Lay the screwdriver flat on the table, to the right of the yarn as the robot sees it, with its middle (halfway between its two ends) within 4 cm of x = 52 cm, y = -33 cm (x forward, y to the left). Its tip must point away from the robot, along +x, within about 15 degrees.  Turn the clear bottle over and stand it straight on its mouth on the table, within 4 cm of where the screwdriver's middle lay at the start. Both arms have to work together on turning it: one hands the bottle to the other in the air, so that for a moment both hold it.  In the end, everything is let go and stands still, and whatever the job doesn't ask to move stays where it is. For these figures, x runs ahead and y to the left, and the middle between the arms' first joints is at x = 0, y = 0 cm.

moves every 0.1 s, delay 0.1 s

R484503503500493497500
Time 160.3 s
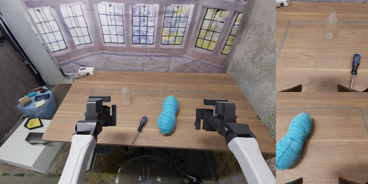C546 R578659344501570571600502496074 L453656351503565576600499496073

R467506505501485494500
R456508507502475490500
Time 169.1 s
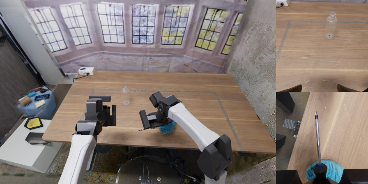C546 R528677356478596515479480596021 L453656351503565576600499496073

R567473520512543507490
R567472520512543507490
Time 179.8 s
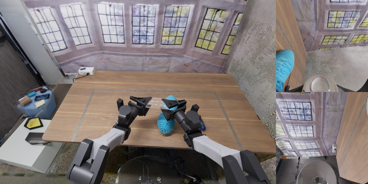C546 R528652374461501592500600499074 L513651378554501584500400501058

R500490506 L500498500
R500491506 L500498500
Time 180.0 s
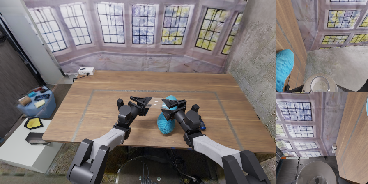C546 R528652374461501592500600499074 L513651378554501584500400501058

R500493505502500501466
R500496503501500500466
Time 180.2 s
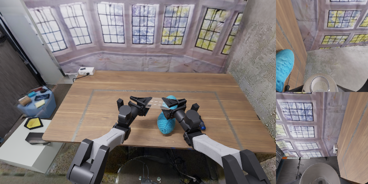C546 R528650375461500592499600500068 L513651378554501584500400501058

R500498501500500500479
R501499501500500500482
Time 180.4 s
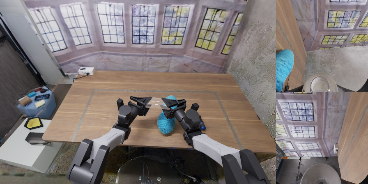C546 R528650376461499592499600500059 L513651378554500584500400501058

R501499501500500500482
R501499501500500500483
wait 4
L500500500500500500517
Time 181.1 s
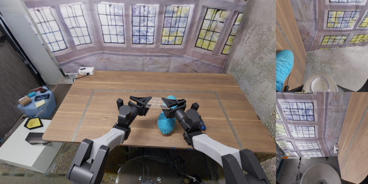C546 R528650376461499592499600501059 L513651378554500584500400500058

L500500500500500500517
L500500500500500500515
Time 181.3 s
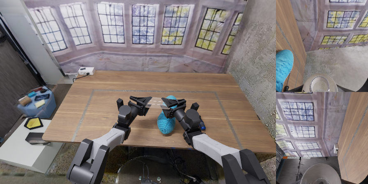C546 R528650376461499592499600500059 L513651378554500584500400500067

hold
hold
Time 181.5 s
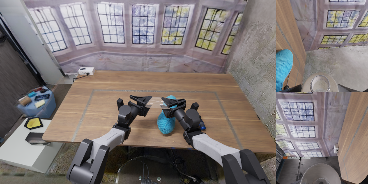C546 R528650376461499592499600500059 L513650378554500584499400500074

hold
hold
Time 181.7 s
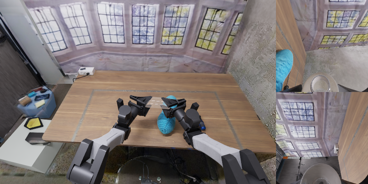C546 R528649376461499592499600500059 L513650378554500584499400500073

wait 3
L493501489
L486501477
L476501459500500502500
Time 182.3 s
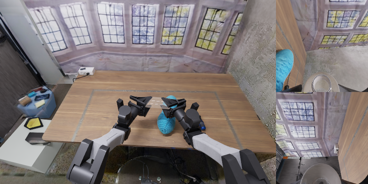C546 R527650376461500592499600500059 L513652376554500584500400501073

L468495448501501503500
R492498496504498494490 L465493453500502514500
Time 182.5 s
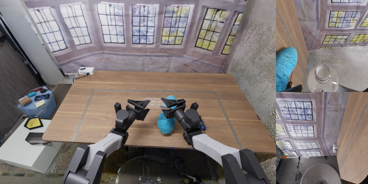C546 R527651376460501592500600499059 L509653370554502584500400502073

R483500493506495486490 L467494461499503525500
R475502491509492476490 L469499470497504534500
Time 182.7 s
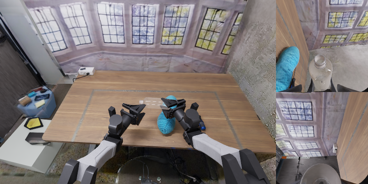C546 R527651376460501592501600500059 L502650363553503585505400500073

R469503489511488469490 L469509474494504539500
R468502489513486464490 L466515478491505542500
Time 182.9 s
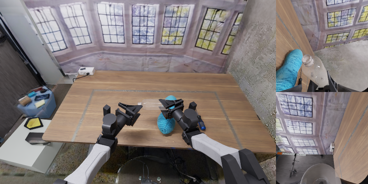C546 R523652375457502590511599503059 L497647359553508585520402497073

R469503488513485461490 L463519479490505543500
R469507486513485459490 L460520478489505543500
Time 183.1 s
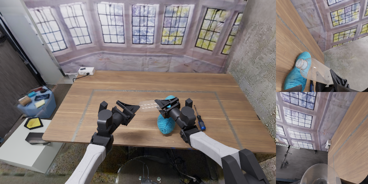C546 R519651374452505588526596509059 L491646358550519584539408497073

R469510484512484459490 L460519475489505543500
R470513483512484458490 L459516473490505543500
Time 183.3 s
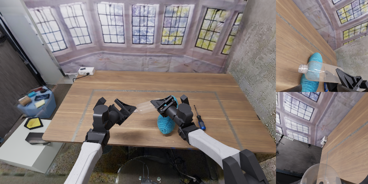C546 R514651373448509585542589517059 L485647357546530583556417499073

R473515484512484458490 L457513473491504543500
R475519486511485458490 L453511475492503544500
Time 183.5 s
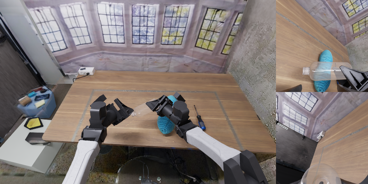C546 R508651371443514581556579526059 L480647354542541581571430498073

R477524487511485457490 L451510476492502544500
R479532489510486456490 L449510477492502544500
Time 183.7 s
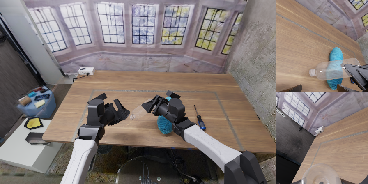C546 R503651369440519577566566536059 L475647352535549580583445497073

R482536489510487456490 L448510478492501544500
R486539490510487456490 L447509478492501541500
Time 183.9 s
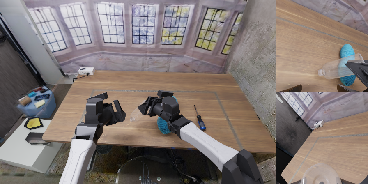C546 R498653368438527574574550544059 L469647350526555579593463496073

R489538491510487456490 L446506479493500537500
R493540494510488460490 L459503484495500526500
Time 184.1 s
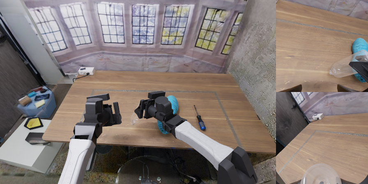C546 R494658366439535571579534551059 L462649348516561578598481496073

R496542495509489465490 L473499488497500517500
R502542496506493475490 L486496492499500509500
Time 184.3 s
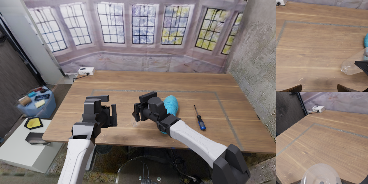C546 R491663365442543569580517557059 L456651347508564576600493496073

R505538499504496483490 L492494494500500505500
R506529500503498490490 L494493495500499504500
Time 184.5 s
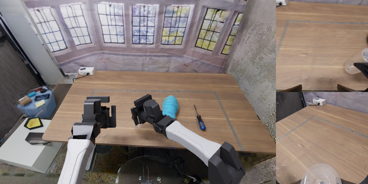C546 R491669365444548568580507560059 L455651346506565575600496495073

R505524500502498494490 L494493495500499503500
R501516501502498496490 L495493496
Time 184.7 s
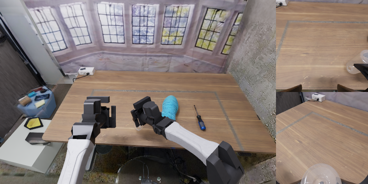C546 R492673364446550568580504560059 L454651346506566575600498495073

R499509501502498498490 L497494497
R499505501502498498490 L498497498
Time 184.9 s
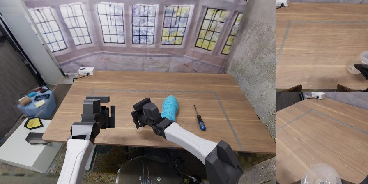C546 R492675364447551568580503560059 L454650345504566575600499495073

R500504501502498498490 L499498499
R500505500502498498490
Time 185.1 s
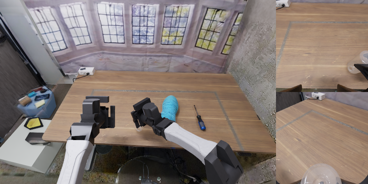C546 R492674365447550568580503561059 L453649345504565576600499495073

R500505500502498498490
R500505500
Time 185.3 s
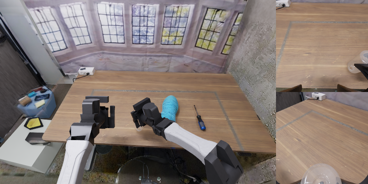C546 R492674365446550568579502561059 L453649345504566575600499496073

R500504499
R500503500
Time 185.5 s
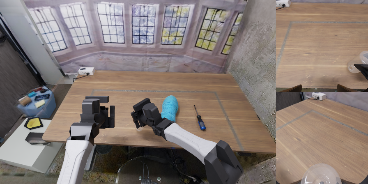C546 R492675365446550568579501561059 L453649345504565575600499496073

R499502499
hold
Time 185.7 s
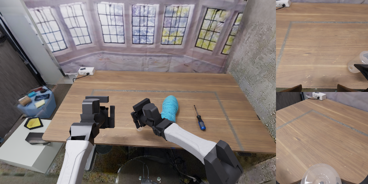C546 R493675365446550568579500562059 L453649345504565575600499496073

hold
hold
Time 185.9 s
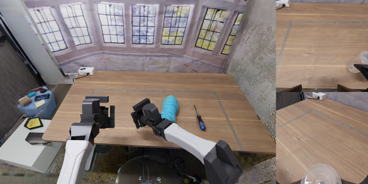C546 R492676365446550568579500562059 L453649345504565576600499496073

hold
R499502499
R500505499
R500506500
R500507500
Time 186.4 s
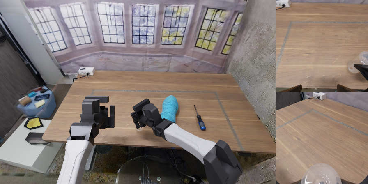C546 R493676365446550568579500562059 L453649345504565576600499496073

R499504501
hold
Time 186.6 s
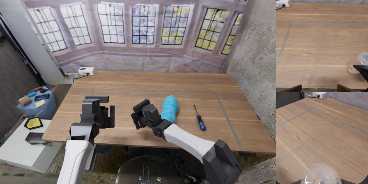C546 R493678365446550568579500562059 L453649345504565576600499496073

R500501500499501500517
R500501500499501500517
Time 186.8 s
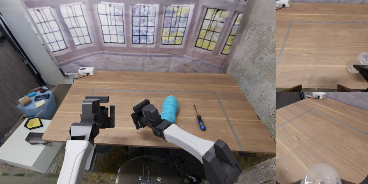C546 R492678365446550568579500562059 L453649345504565576600499496073

R500501500499500500515
hold
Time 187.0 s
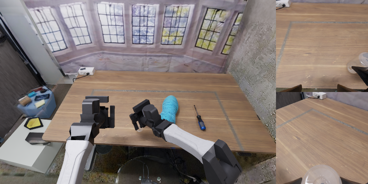C546 R492678365446550568579500562076 L453649345504565576600499496073

hold
hold
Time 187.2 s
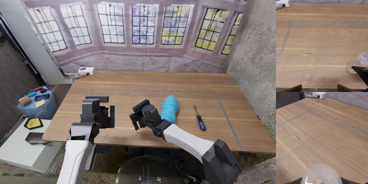C546 R492678365446550568578500562074 L453649345504565576600499496073

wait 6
R506495494
R511490487
R520483477
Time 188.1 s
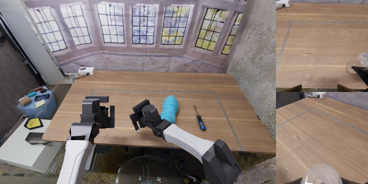C546 R492678365446551568578500562074 L453649345504565576600499496073

R527475468
R533464461
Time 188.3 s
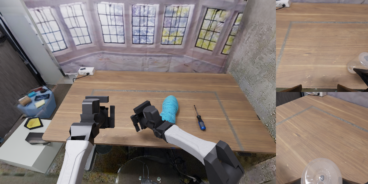C546 R495678361447552567579500562074 L453649345504565576600499496073

R535458459
R534464461
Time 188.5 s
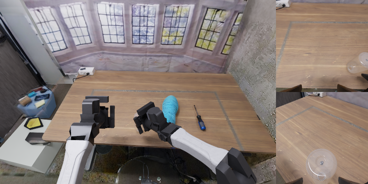C546 R499673356447551567579500562074 L453649345504565576600499496073

R531474464
R521490475
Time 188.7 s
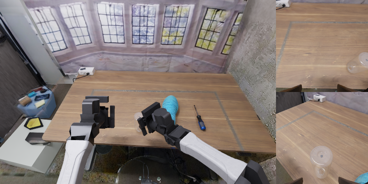C546 R504665350446548569579500562074 L453649345504565576600499496073

R514502484497500498500
R508508490497501497500
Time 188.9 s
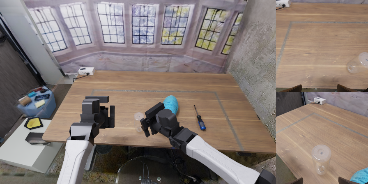C546 R506662347445547569579500562074 L453649345504565576600499496073

R507509492497501498500
R506506494
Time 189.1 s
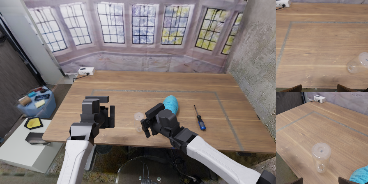C546 R506662347446549568579500562074 L453649345504565576600499496073

R505504494
R504502495
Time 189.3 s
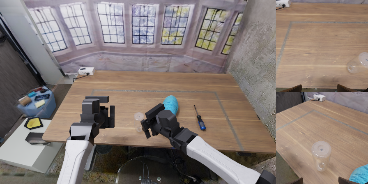C546 R507664346446550568579501562074 L453649345504565576600499496073

R503497497
R501494499
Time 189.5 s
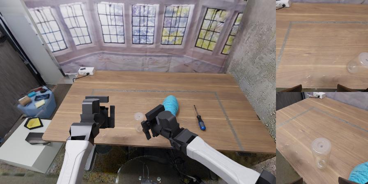C546 R508665345447552567579501562074 L453649345504565576600499496073

R500494500
R500497500
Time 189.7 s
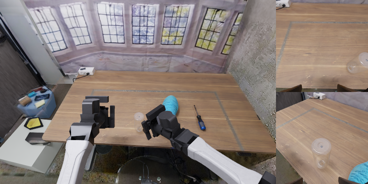C546 R508664345447551568579501562074 L453649345504565576600499496073

R499500501
hold
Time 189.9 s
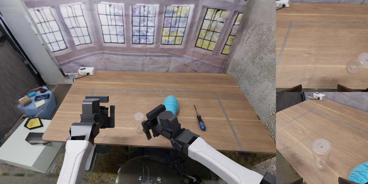C546 R508664345446551568579501562074 L453649345504565576600499496073

hold
hold
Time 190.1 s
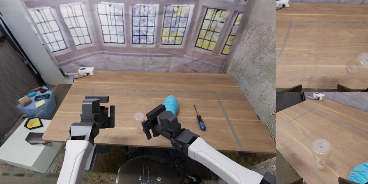C546 R508664345447551568579501561074 L453649345504565576600499496073

hold
hold
